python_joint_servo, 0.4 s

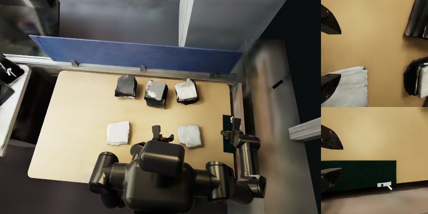R joints 9 -43 -6 -93 -46 60 0, 358 -473 66, 37 0 -93, -4 -100 -2, 35. L joints 23 1 -24 -119 36 50 31, 287 -29 105, 51 -33 -80, -2 -93 37, 74. Camera 16 7 1424, 35 2 -94, 8 -100 1
right.servo_j([0.161, -0.759, -0.103, -1.631, -0.794, 1.049, -0.001])
right.gripper.move(0.035)
left.servo_j([0.403, 0.018, -0.413, -2.072, 0.633, 0.867, 0.543])
left.gripper.move(0.074)

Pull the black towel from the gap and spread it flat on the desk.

right.servo_j([0.078, -0.763, -0.018, -1.518, -0.747, 1.027, 0.024])
right.gripper.move(0.036)
left.servo_j([0.293, 0.022, -0.489, -1.929, 0.766, 0.790, 0.629])
left.gripper.move(0.070)
